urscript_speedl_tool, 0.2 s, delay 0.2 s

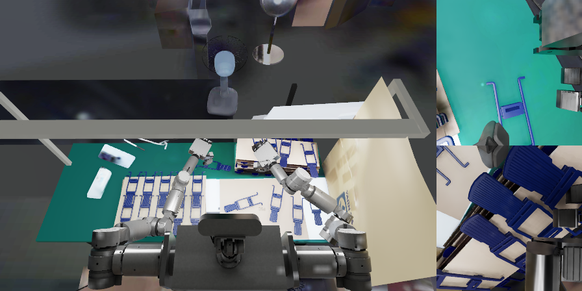R 242 1177 681, 34 93 14, -4 17 -99, 76, tips -58 -47 147, -86 -145 147, -50 -143 139, -6 -90 64. L -102 1272 761, -6 99 -13, -10 12 99, 76, tips -58 70 137, -73 153 129, -53 183 130, -11 105 33. Camera 1370, -1 84 55, 100 1 0

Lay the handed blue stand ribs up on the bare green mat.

speedl(in_tool([-0.203, 0.096, -0.121, 0.18, -0.07, -0.27]), a=5) # right
rq_move(102) # right
set_thumb([0.000, 0.000, 0.000]) # right
set_index([0.000, 0.000, 0.000]) # right
set_middle([0.000, 0.000, 0.000]) # right
set_ring([0.000, 0.000, 0.000]) # right
speedl(in_tool([-0.060, -0.016, -0.205, -0.21, -0.12, 0.83]), a=5) # left
rq_move(97) # left
set_thumb([0.000, 0.000, 0.000]) # left
set_index([0.000, 0.000, 0.000]) # left
set_middle([0.000, 0.000, 0.000]) # left
set_ring([0.000, 0.000, 0.000]) # left
